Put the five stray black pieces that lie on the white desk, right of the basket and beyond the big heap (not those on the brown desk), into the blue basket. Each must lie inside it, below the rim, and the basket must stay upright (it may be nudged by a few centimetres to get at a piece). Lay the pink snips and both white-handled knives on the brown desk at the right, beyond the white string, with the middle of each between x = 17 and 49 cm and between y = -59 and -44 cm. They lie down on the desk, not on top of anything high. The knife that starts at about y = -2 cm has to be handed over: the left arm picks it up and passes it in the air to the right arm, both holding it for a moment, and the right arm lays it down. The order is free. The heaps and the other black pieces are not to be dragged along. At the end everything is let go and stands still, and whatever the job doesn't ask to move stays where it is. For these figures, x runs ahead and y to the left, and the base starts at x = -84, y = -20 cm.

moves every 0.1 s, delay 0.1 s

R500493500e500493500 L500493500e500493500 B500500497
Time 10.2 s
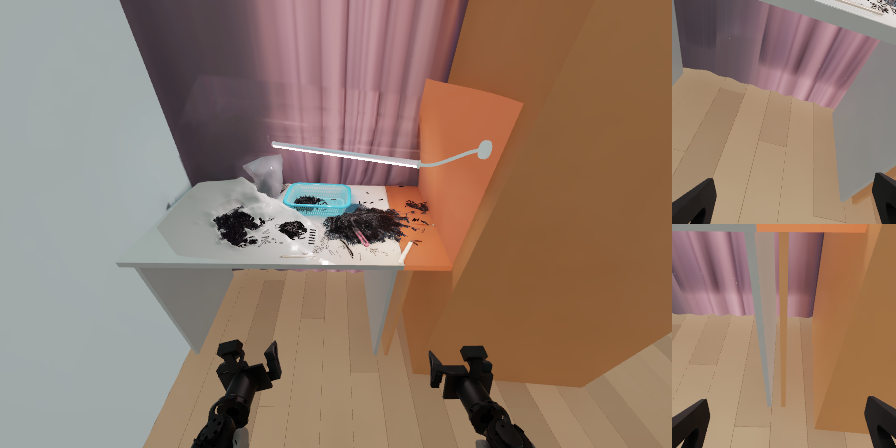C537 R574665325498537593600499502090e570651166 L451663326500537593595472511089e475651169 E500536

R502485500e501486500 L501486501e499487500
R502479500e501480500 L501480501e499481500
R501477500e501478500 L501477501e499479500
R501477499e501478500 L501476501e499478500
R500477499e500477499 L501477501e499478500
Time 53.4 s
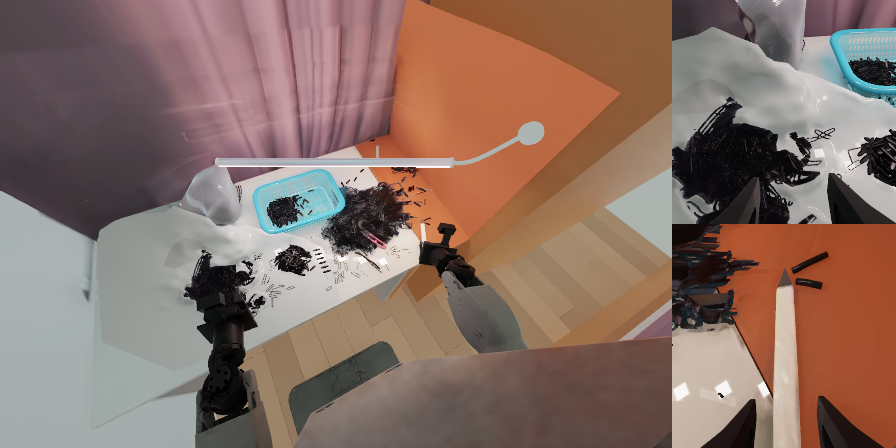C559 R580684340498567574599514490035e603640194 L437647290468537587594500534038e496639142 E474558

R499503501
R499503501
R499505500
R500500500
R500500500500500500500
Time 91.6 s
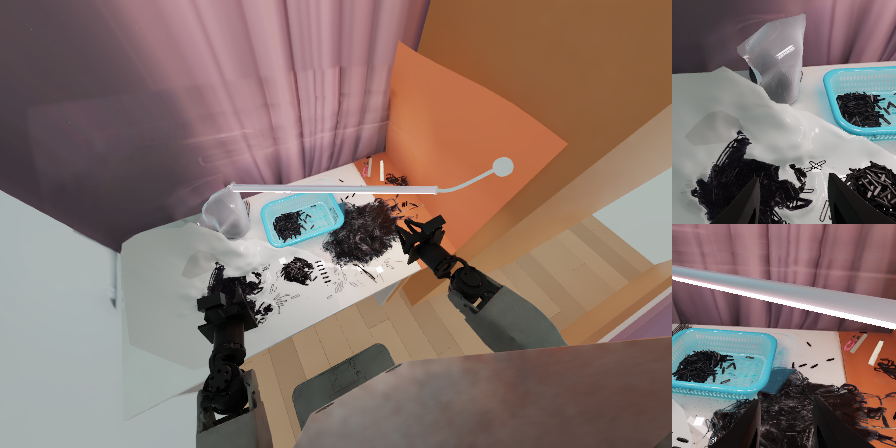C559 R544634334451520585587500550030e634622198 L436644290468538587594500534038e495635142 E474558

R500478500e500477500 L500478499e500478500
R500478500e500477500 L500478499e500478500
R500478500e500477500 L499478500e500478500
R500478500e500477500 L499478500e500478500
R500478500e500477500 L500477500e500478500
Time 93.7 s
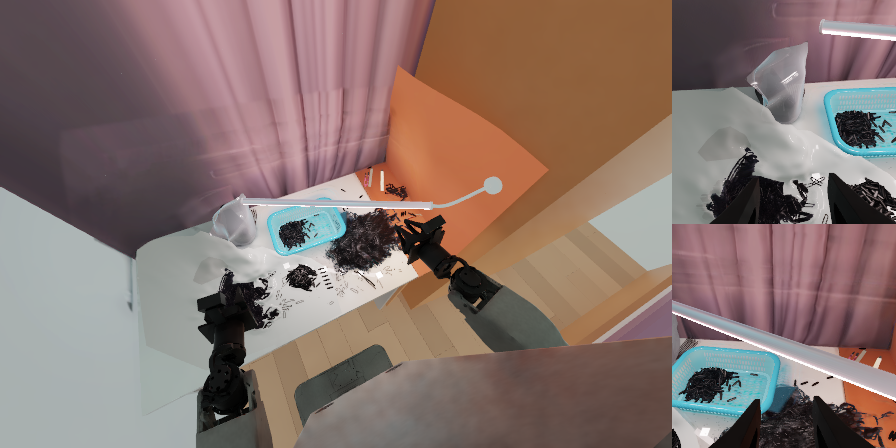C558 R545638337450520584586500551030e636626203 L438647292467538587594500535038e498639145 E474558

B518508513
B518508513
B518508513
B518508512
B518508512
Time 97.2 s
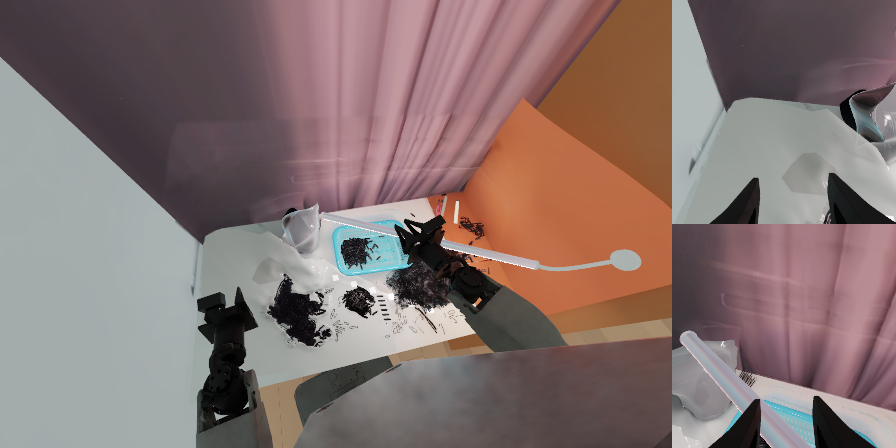C559 R538642336451520585587500550030e627630201 L430651292468538587594500534038e488643145 E474558

B518508512
B519508512
B519508513
B514506509
B509504505
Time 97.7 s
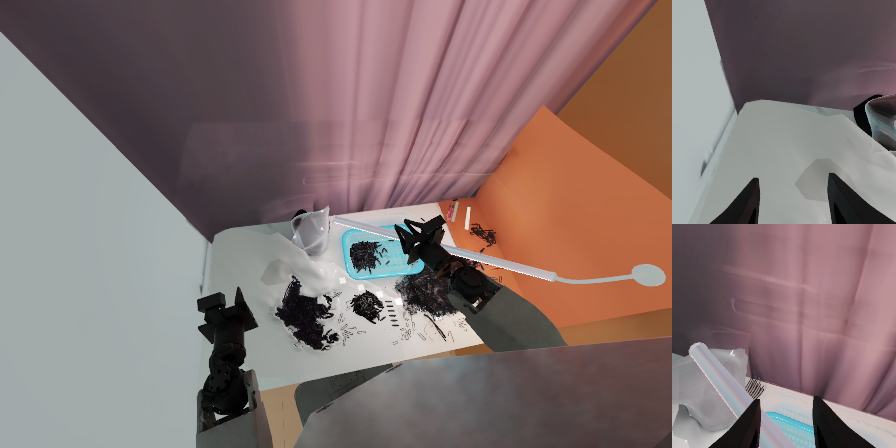C559 R543637336451520585587500550030e634625200 L436647292468538587594500534038e494639144 E474558

B505503502
hold
hold
hold
hold
R510501510496501498516
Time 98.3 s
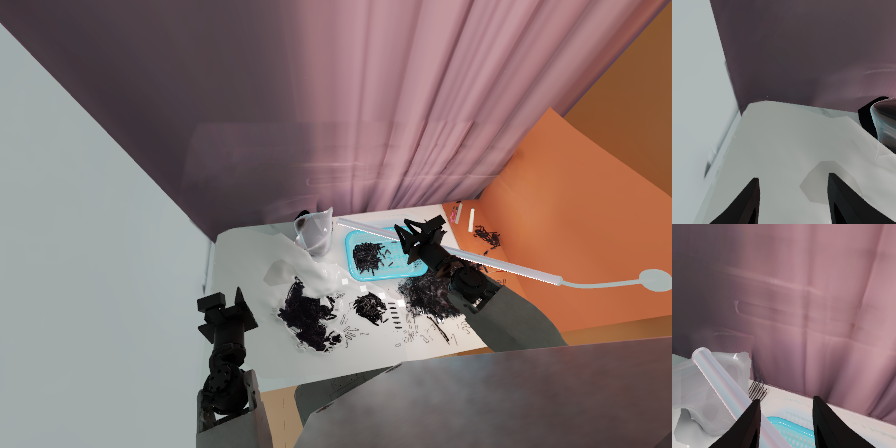C558 R546638335453522585587500549033e633626201 L437647293470538587594500533038e493639144 E474558

R520502521492502496516
R532499537489504494509
R536497545487504492500
R540500547486505491500
R540503546485505492500e504506547
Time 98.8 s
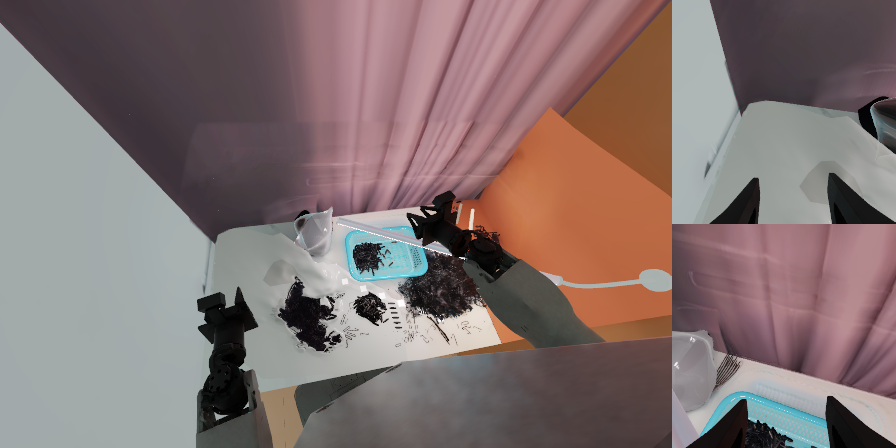C558 R564641353463548580591501542045e636628214 L437647293470538587594500533038e493639144 E474558

R540517539483504492500
R540527535483504491500
R538538528482503491500
R536543522482503492500e522482540
R534548516483502492500e525477538
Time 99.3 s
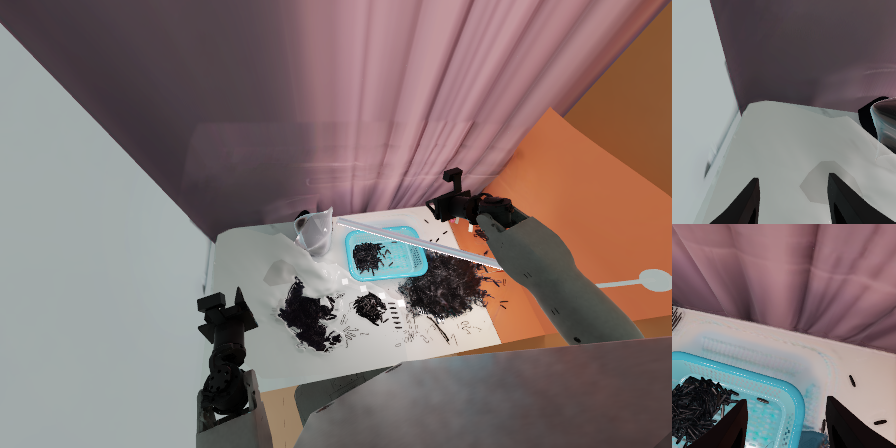C558 R582656365474573564594502535045e640628232 L437647293470538587594500533038e493639144 E474558

R535552514482502491500e524476539
R537554513482502491500
R534549514484502492500
R532548513484502492500e521465553
R536547515483502491500e517463558
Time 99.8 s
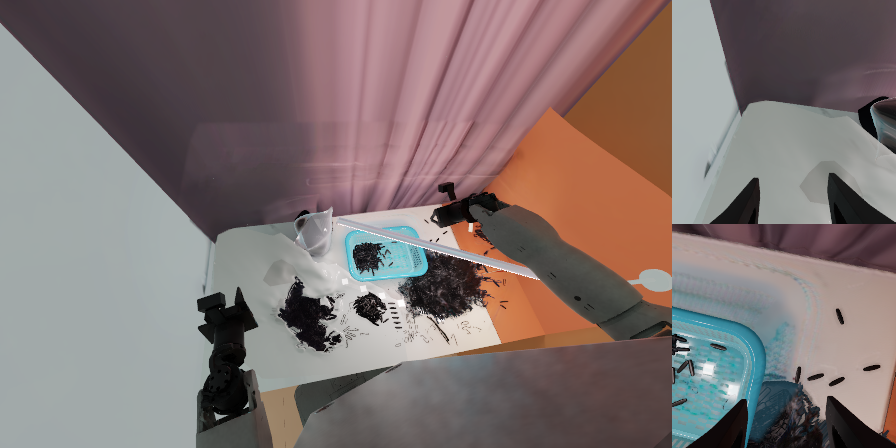C558 R595686367484592537594503533045e649618250 L437647293470538587594500533038e493639144 E474558

R536541517485502491500e510467556
R535533520488503492500e503473551
R527520519492502494500e499480538
R519512517495502496500e497486529
R509501513
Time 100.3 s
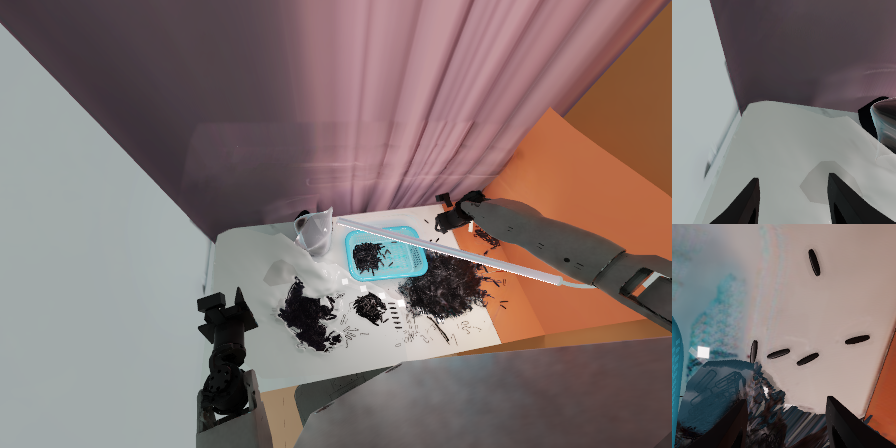C558 R608704370495598517595500530045e652608268 L437647293470538587594500533038e493639144 E474558

R503495508
R500496503
hold
hold
hold
R501501500500497500482
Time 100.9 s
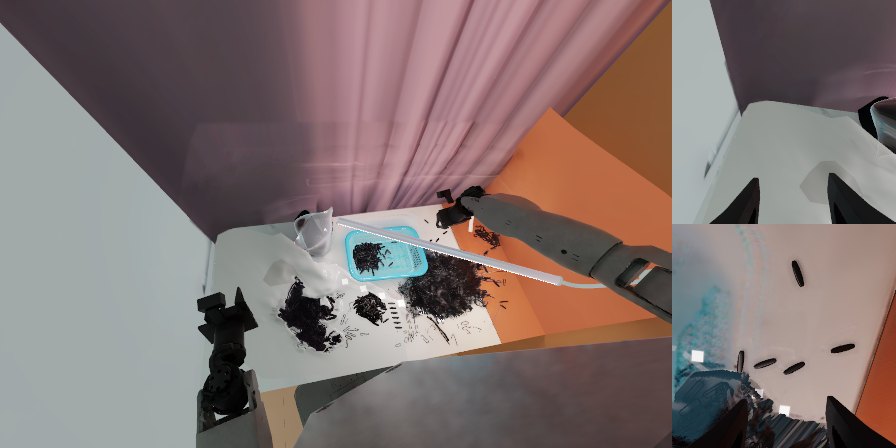C558 R608703372495598518595500530040e653605273 L437647293470538587594500533038e493639144 E474558

R502503500499493500482
R506501503500488500491e509471521
R510496510501485500500e510465526
R515490517502479500500
R517488522503477500500
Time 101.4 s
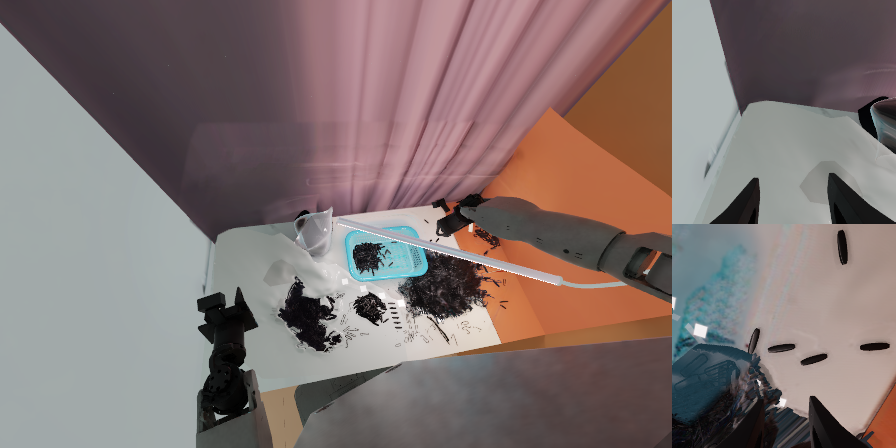C558 R610708369488599511582504556026e655598278 L437647293470538587594500533038e493639144 E474558

R513491519502477500500
R511495513501477501500
R509498511501476502500
R510497511501476501500
R512498511501476500500
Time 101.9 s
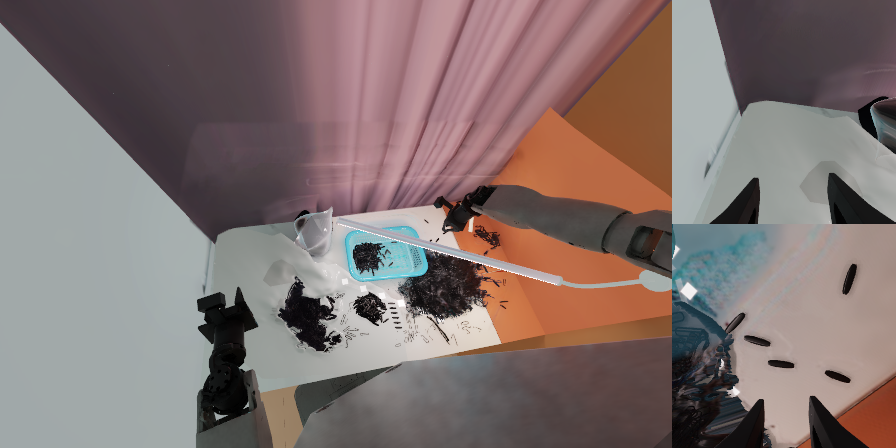C558 R615709371481598503549507587026e654592286 L437647293470538587594500533038e493639144 E474558

R508497512501477502500
R507498512501477502500
R506500509501476502500
R505501507500476502500
R505502506499476502500
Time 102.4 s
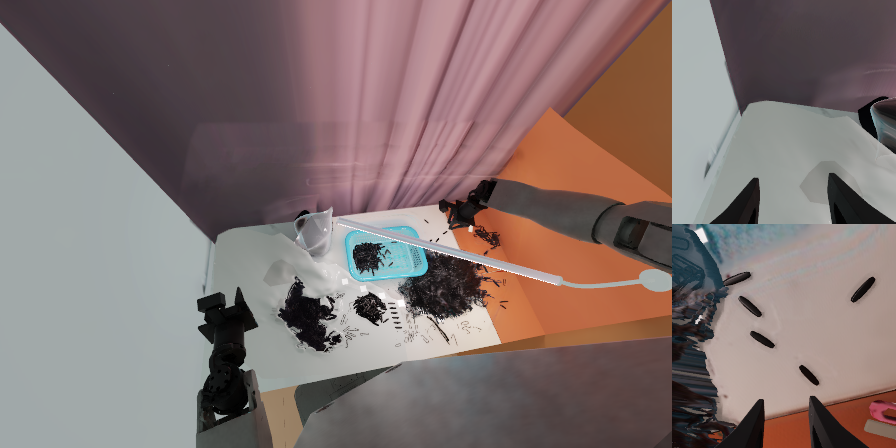C558 R620710373478597494506508599026e650594291 L437647293470538587594500533038e493639144 E474558

R505503508500476502500
R504503509500476502500
R502512506500476502500
R500520505500476502500
R496524503500481501500
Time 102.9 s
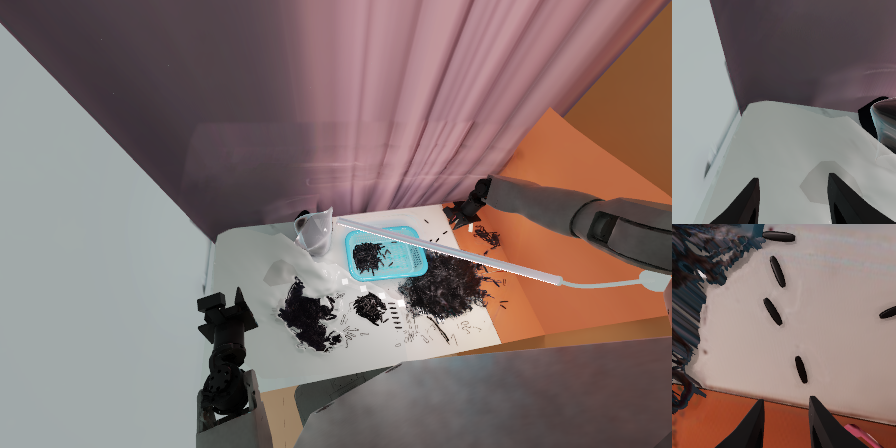C558 R625716375481597484463508593026e642600295 L437647293470538587594500533038e493639144 E474558

R493524501499485501500
R493518502500489501500
R494514504500492501500
R496508503500495501500
R499504504501497500500
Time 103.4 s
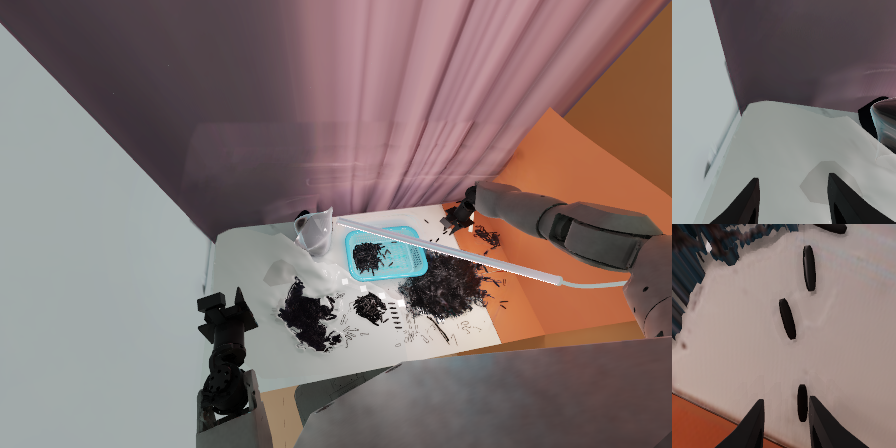C558 R623724375483596479448509585026e633606299 L437647293470538587594500533038e493639144 E474558

R498501502
R499499502
R499498502
R499498502
R500499502
R500499502
R499498501
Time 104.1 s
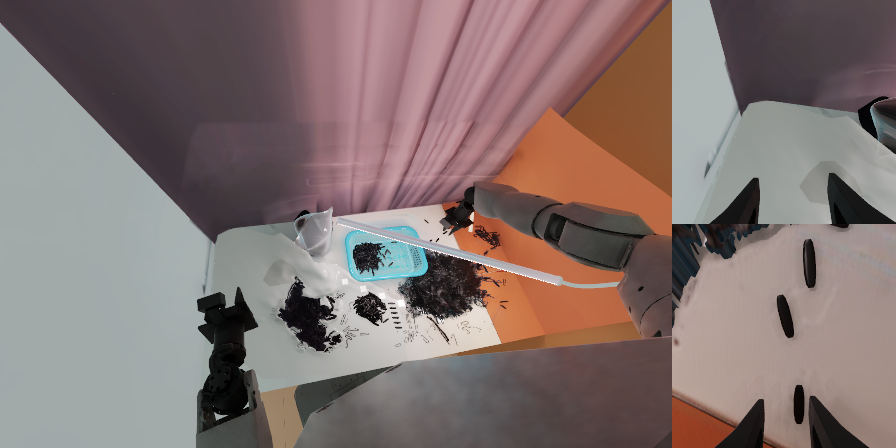C558 R623725375483596480448509585026e632607299 L437647293470538587594500533038e493639144 E474558

R499498500
R500499500
hold
hold
R499501501
R497503503
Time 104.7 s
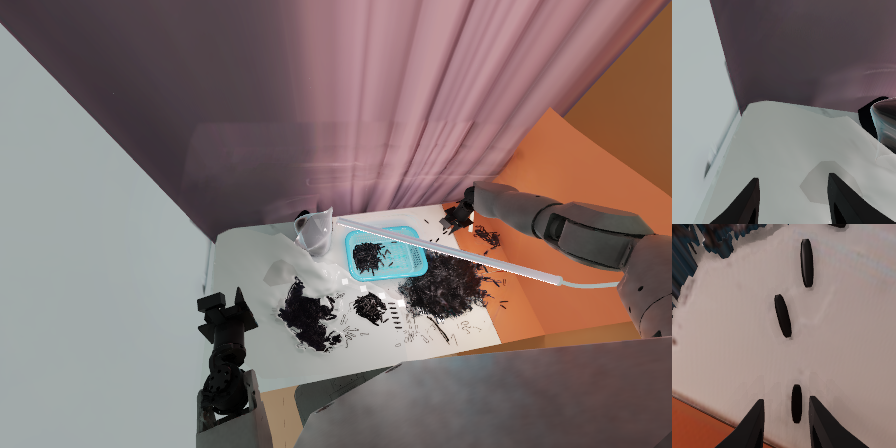C558 R623725375483596480447509585026e631607300 L437647293470538587594500533038e493639144 E474558

R495505504
R493504503
R495504502
R498504501
R500504500
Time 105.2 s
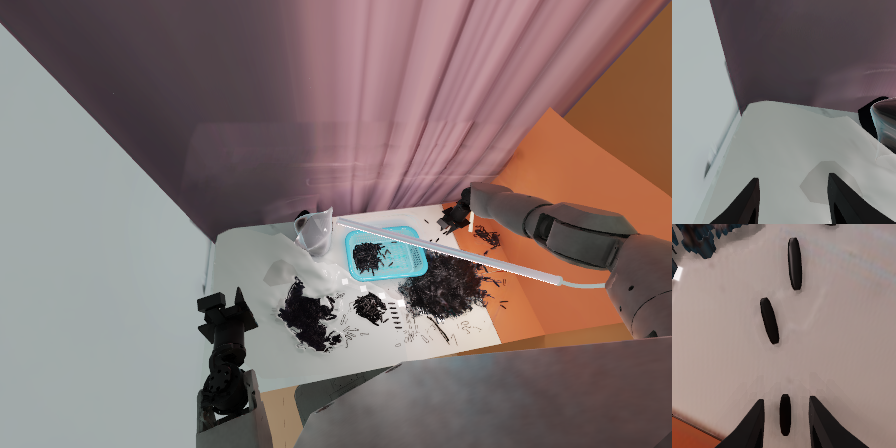C558 R622728376483596480447509585026e627609301 L437647293470538587594500533038e493639144 E474558

R498503500
R498502500
R499502500
R500500500
hold
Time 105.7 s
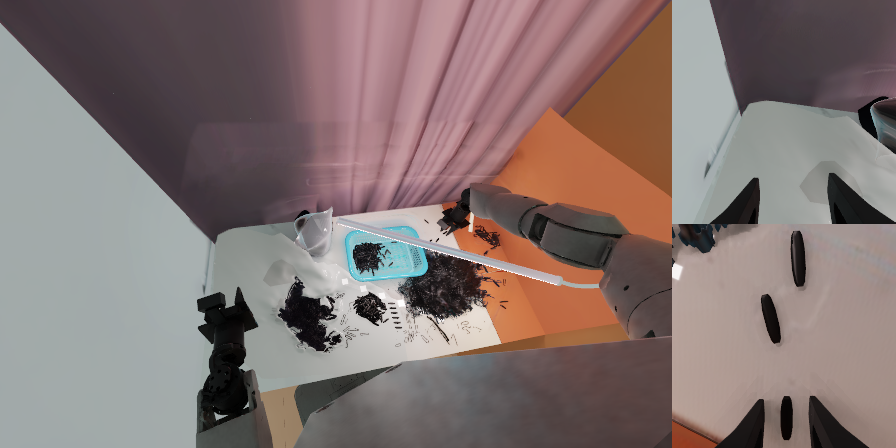C558 R622728376483596479447509584026e625610301 L437647293470538587594500533038e493639144 E474558

hold
hold
R500500500500500500481
R499500501500500500481
R500500499500500500492
R498500501
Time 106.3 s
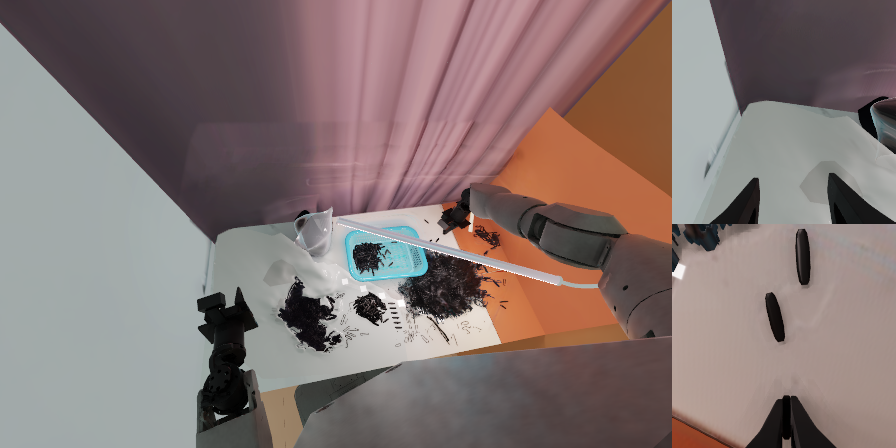C558 R623728376483596478446509584005e626609301 L437647293470538587594500533038e493639144 E474558

R498500502
R498499503
R498499503
R498499503
R499499504
R499499504
R497499503
R498499502
R499490501501503500500
R501480501500506499500
R504465498499509498500
R511470499500508497500
R512461499500509497500
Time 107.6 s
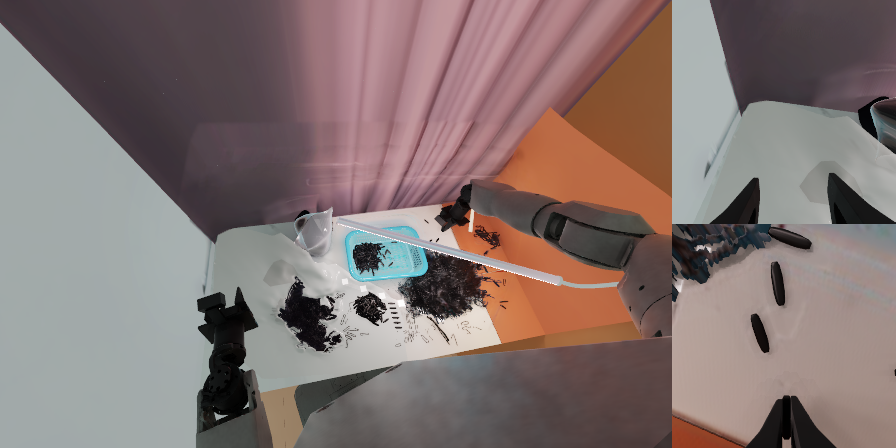C558 R621718377483597482458509590005e636603298 L437647293470538587594500533038e493639144 E474558

R498457494500516496500
R492468493500512498500
R490466491500514497500
R473474485500522495500
R455481476500525496500
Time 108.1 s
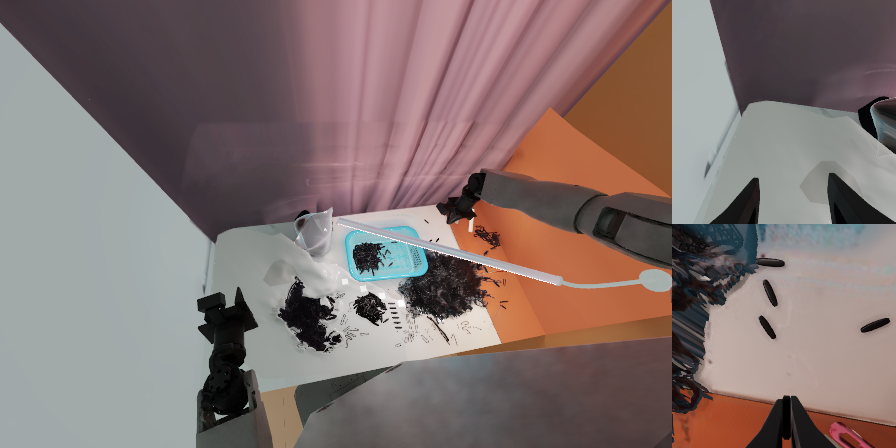C558 R612703374486598489491510599005e648594294 L437647293470538588594500533038e493639144 E474558

R448491475501525496500
R444497470499524496500
R443499469499524496500e496519489
R440499470499524497500e491527487
R441505469499526496500
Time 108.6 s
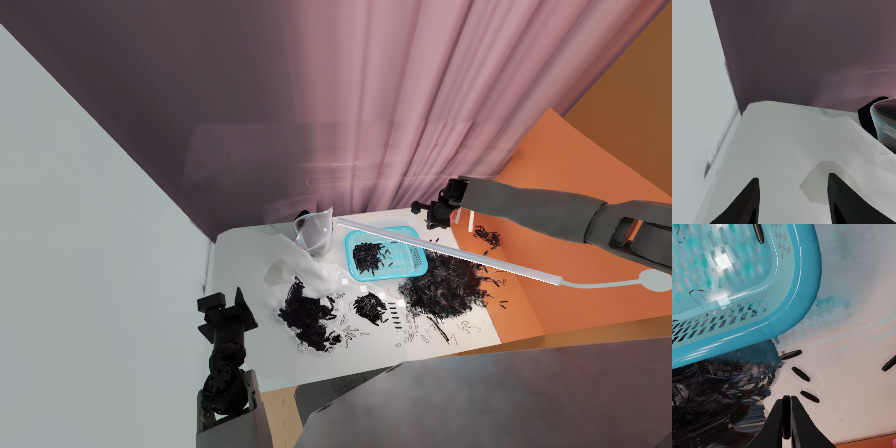C558 R588700367491600498534505594005e649595290 L437647293470538587594500533038e493639144 E474558

R443510466498526496500
R461511473498514500500
R474519485500521497500e486473539
R476522505505532493500e477485538
R482534507504534492500e471500531
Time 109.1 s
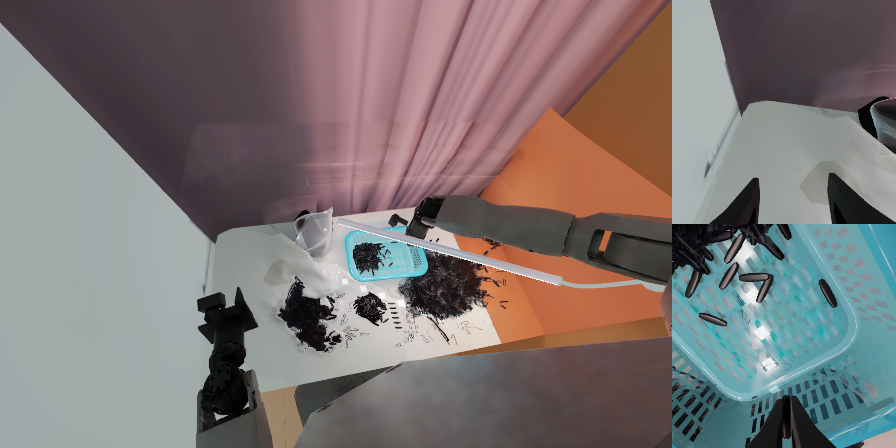C558 R572707356492600498554506584005e643602292 L437647293470538587594500533038e493639144 E474558

R489551499501534491500e466514522
R491552493499529492500e467518516
R493545492498523494500e471517512
R493525499499514497500e480510508
R492504506501504501500
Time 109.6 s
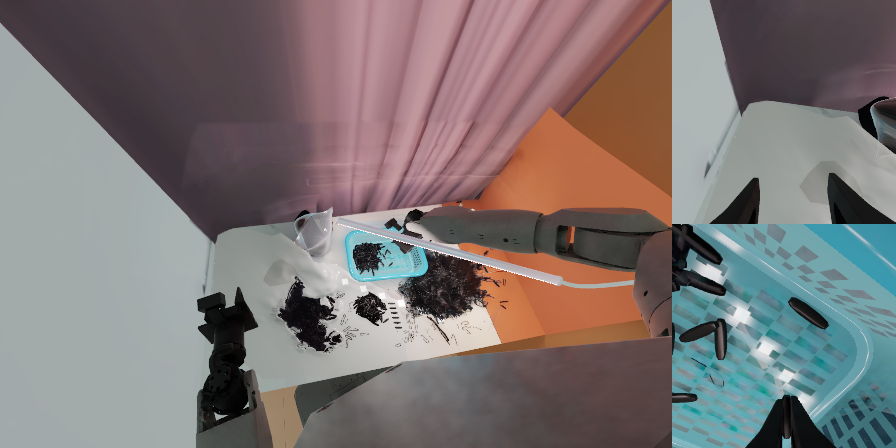C558 R570726353502600498579500561005e636604298 L437647293470538587594500533038e493639144 E474558

R494492510
R499493508
R501497503
R501498501
hold
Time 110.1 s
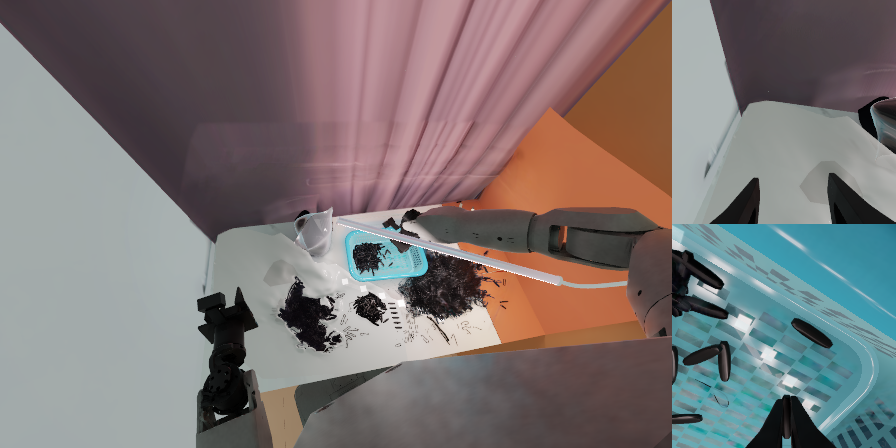C558 R568724356500600500579500561005e634605299 L437647293470538587594500533038e493639144 E474558

R500498501
hold
hold
hold
R500494500500497501518
R500489500500494502518
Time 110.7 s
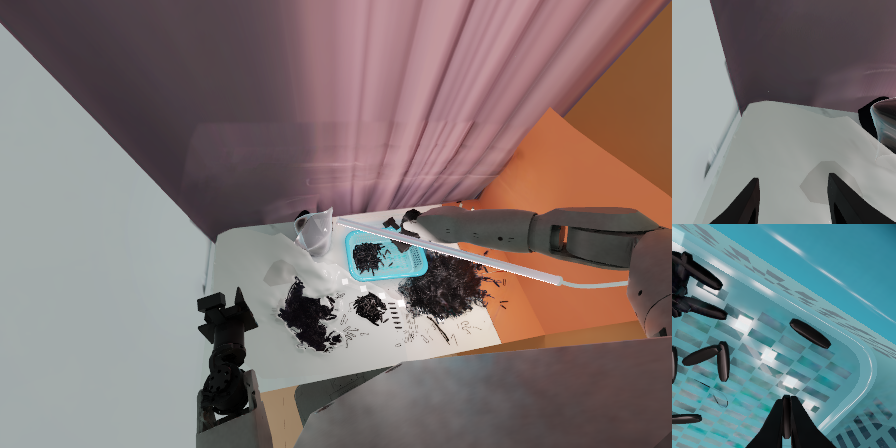C558 R568724355499600499578501563016e636602300 L437647293470538587594500533038e493639144 E474558

R502477503500489503511
R502467505500484505500e515466512
R504458508501480507500e519457513
R506451512501476509500e521454511
R514455516501474510500e521457507
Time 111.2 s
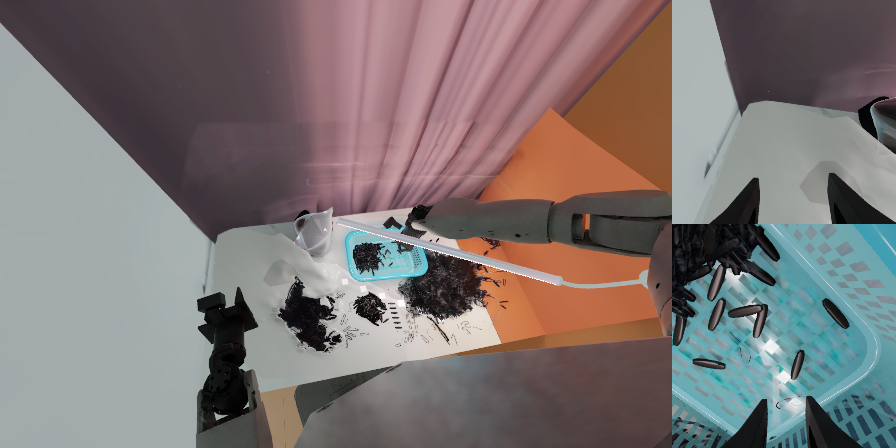C558 R569711353487599494552512584022e642591302 L437647293470538587594500533038e493639144 E474558

R523464520502474509500
R532478522502475508500
R536489520500477508500
R540498519500477507500
R540501519500477508500
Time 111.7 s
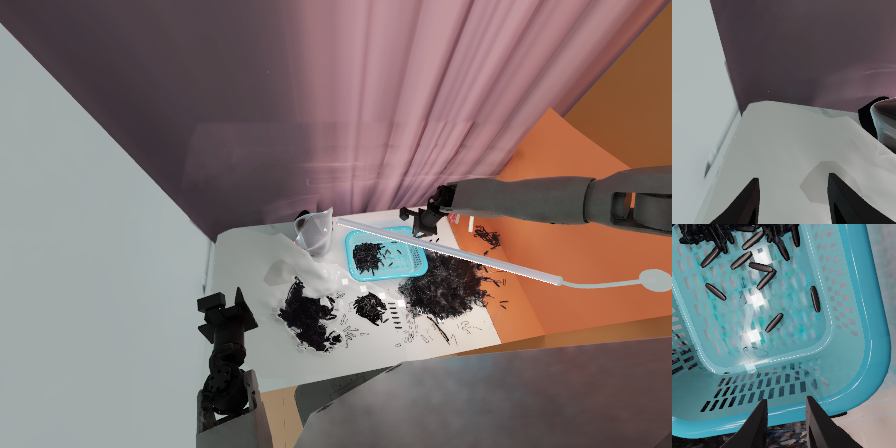C558 R582703360476596486511517598022e647581303 L437647293470538587594500533038e493639144 E474558

R540502518500477508500e500506496
R540502519500477508500e497510497
R537515514500475509500
R538532505498474507500
R519540500498481504500
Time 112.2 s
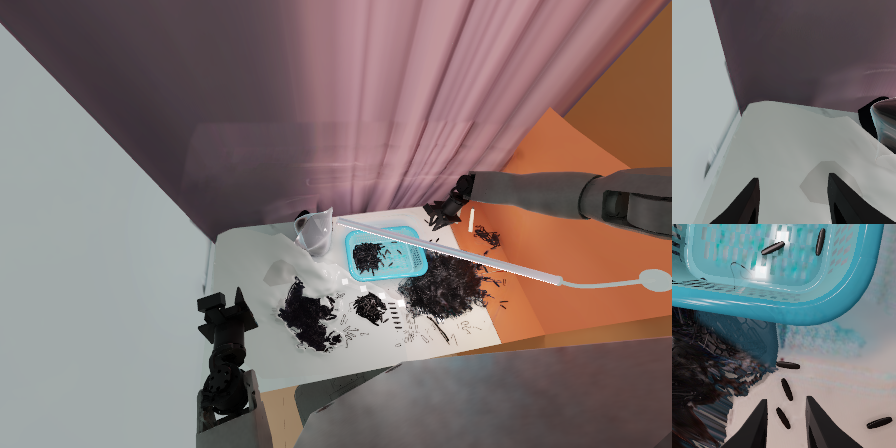C558 R603707367470592474466515593022e643585304 L437647293470538587594500533038e493639144 E474558

R499539501499488504500
R489532499499492504500
R491526498499495502500
R495517499500497501500e485518498
R500511499500498500500e490513497
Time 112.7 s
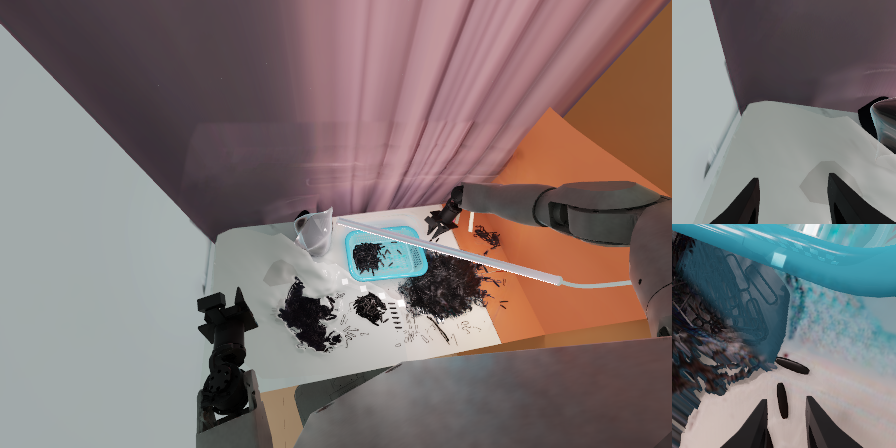C558 R602722368470590469452513587022e632597307 L437647293469538587594500533038e493639144 E474558

R502507496
R502504496
hold
R498500499
R498500499
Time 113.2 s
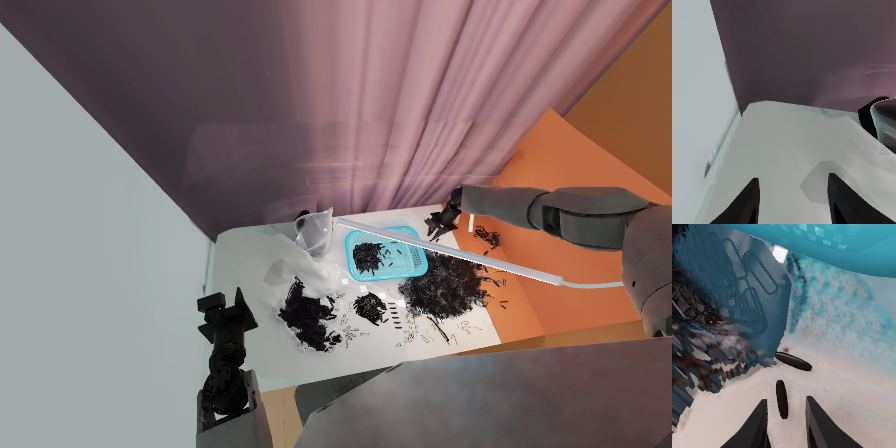C558 R603723368470590469452514587022e631600306 L437647293470538587594500533038e493639144 E474558

R498500499
R498500499
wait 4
R499500498
R499502496
R499504495
R499503496
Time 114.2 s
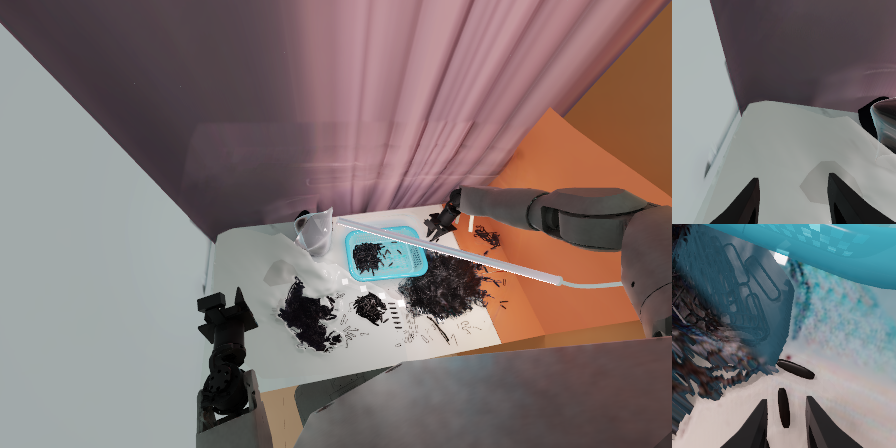C558 R603724366470590468451514586022e630600306 L437647293470538587594500533038e493639144 E474558

R499504497
R498506499
R498505500
R498503499
R500502500
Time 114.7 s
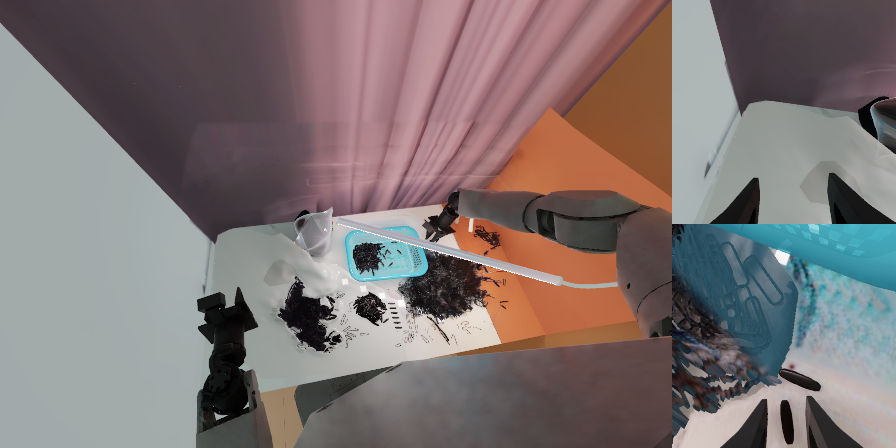C558 R602727365470590468451514586022e629602306 L437647293470538587594500533038e493639144 E474558

R501502501
R500502500
R499502500
R499502501
R500503501
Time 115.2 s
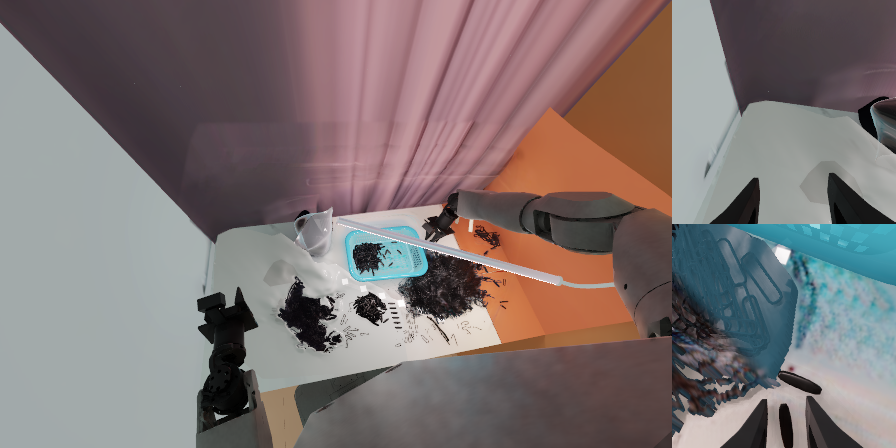C558 R602728366470590468451514586022e628603306 L437647293470538587594500533038e493639144 E474558

R500503500
R500500500
hold
R500499500
R501498500
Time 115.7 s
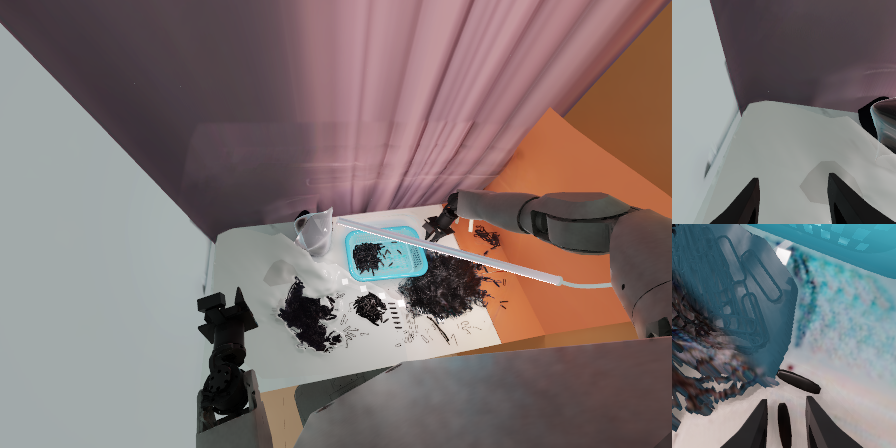C558 R602728366469590468451514586022e627603306 L437647293470538587594500533038e493639144 E474558

R501498500
R501498500
R502498500
R502498501
R502498501
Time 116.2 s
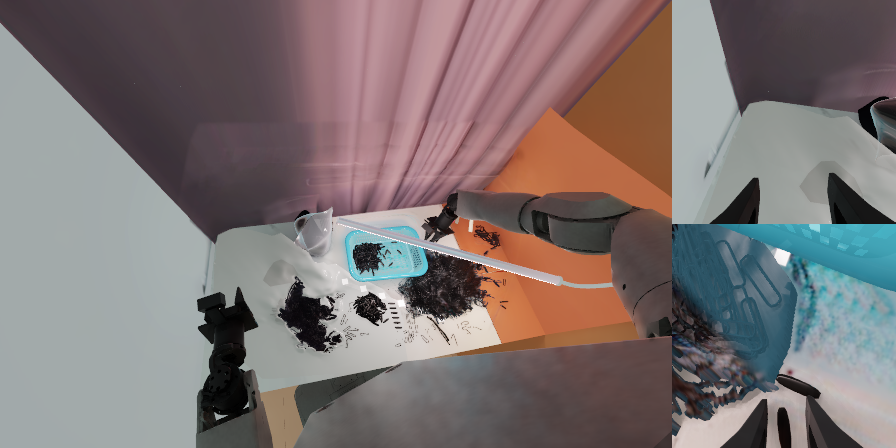C558 R601728365469590468451514586022e628603306 L437647293470538587594500533038e493639144 E474558

R502498501
R501498501
R500498500
R500499500
R500500500500499500485
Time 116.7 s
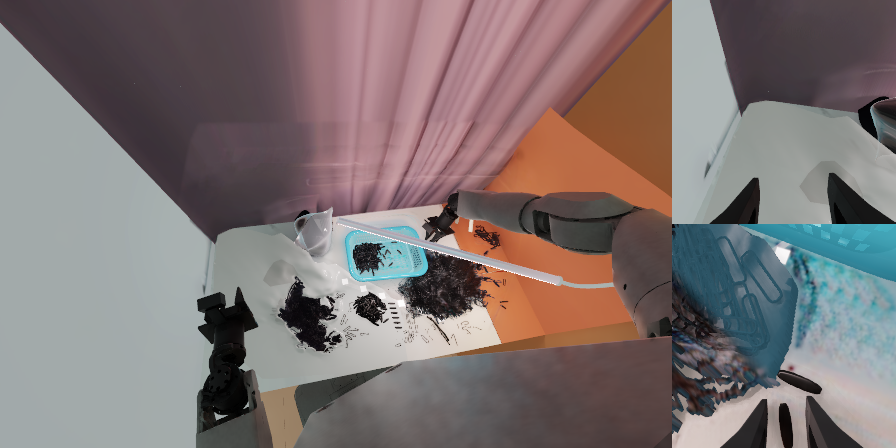C558 R602728365470590468451514586017e628603306 L437647293470538587594500533038e493639144 E474558

R500501500500499500485
R500500500500500500494
R497500500
R497500499
R497500499
